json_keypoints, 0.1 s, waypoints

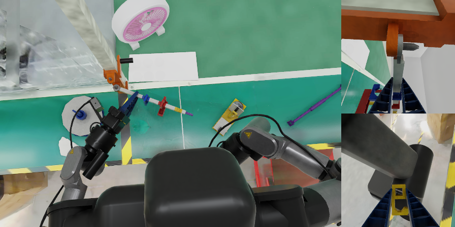R 57 -106 95, -52 57 -63, 85 37 -37, 26. L 365 102 182, 77 -63 -1, 6 6 100, 14. Camera 129 3 1147, 17 -1 -99, -8 -100 0
{"right": {"points": [119.6, -174.0, 171.5, 37.2, -114.2, 104.0, 76.0, -97.4, 86.9]}, "left": {"points": [272.3, 177.9, 183.1, 366.1, 102.8, 199.0, 363.9, 100.7, 164.8]}}

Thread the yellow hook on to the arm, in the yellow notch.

{"right": {"points": [115.1, -165.3, 171.2, 40.6, -86.9, 118.2, 57.3, -78.6, 110.8]}, "left": {"points": [272.7, 178.7, 183.2, 366.2, 103.3, 192.0, 364.9, 102.1, 172.1]}}
